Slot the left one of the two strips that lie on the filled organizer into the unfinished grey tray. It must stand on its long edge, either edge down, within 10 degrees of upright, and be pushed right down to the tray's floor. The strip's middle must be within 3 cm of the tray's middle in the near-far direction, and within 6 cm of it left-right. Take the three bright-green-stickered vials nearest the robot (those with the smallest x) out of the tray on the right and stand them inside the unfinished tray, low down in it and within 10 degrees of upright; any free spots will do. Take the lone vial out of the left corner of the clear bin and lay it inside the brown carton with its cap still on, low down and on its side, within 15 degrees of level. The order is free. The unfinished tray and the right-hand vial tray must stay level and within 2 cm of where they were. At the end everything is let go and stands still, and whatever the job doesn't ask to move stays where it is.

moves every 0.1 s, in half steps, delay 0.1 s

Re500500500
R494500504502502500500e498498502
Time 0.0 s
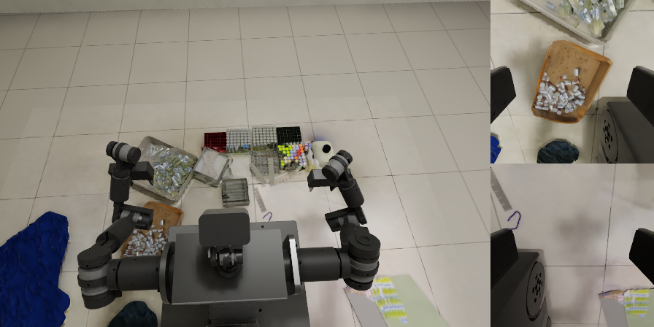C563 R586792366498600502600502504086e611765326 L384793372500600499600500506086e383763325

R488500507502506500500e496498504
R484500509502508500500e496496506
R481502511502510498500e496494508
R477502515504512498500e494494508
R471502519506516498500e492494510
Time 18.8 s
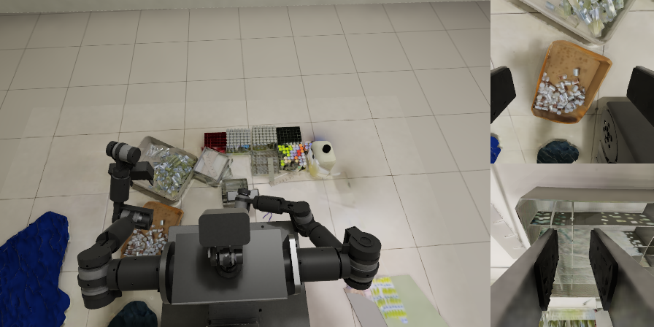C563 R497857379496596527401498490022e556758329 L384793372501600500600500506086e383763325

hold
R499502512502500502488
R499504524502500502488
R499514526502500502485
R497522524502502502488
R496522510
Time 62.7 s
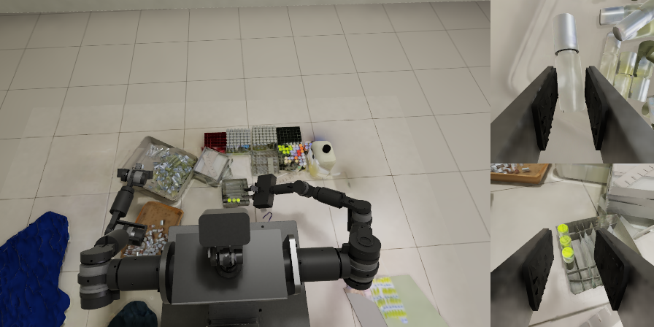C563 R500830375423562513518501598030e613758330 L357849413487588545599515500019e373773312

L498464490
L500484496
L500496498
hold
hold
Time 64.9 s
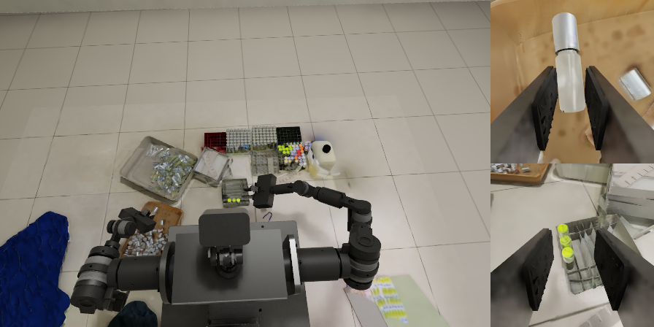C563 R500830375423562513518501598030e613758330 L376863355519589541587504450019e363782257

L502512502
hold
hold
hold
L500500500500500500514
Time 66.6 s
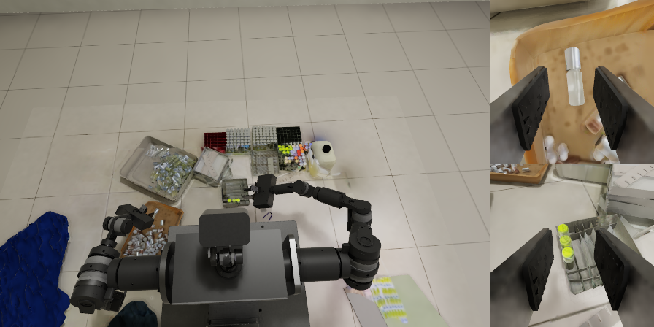C563 R500830375423562513518501598030e613758330 L376850357520589542586504450032e361781257

L491428516
L493450512
L496468508
L498486502
hold
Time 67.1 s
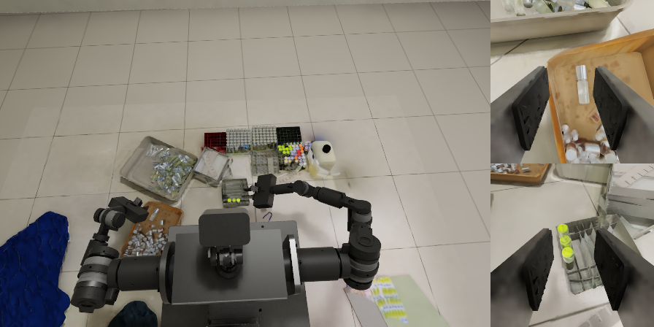C563 R500830375423562513518501598030e613758330 L375836360520589542586504450032e356779261

hold
hold
hold
hold
hold
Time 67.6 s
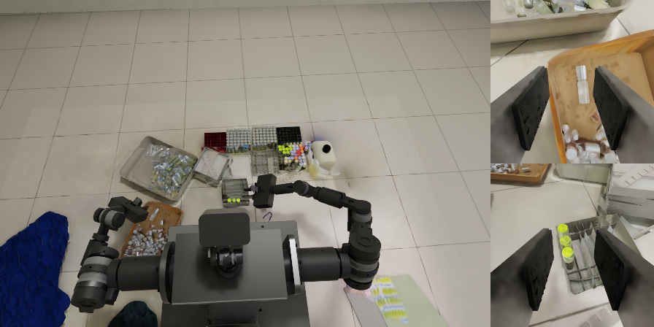C563 R500830375423562513518501598030e613758330 L375836360520589542586504450032e356778261

hold
hold
hold
hold
hold
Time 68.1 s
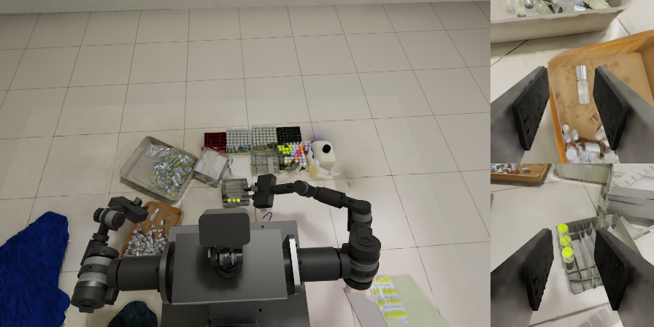C563 R500830375423562513518501598030e613758330 L375836360520589542586504450032e356778261

hold
hold
hold
hold
hold
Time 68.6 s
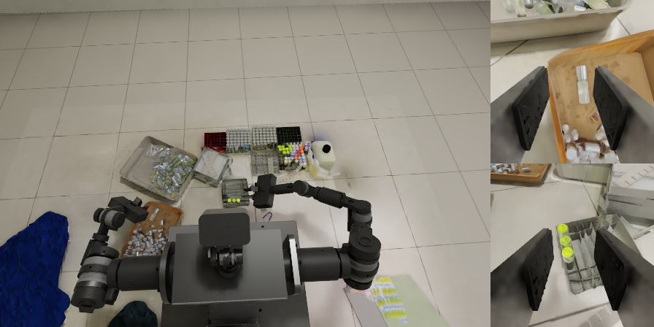C563 R500830375423562513518501598030e613758330 L375836360520589542586504450032e356778261

done
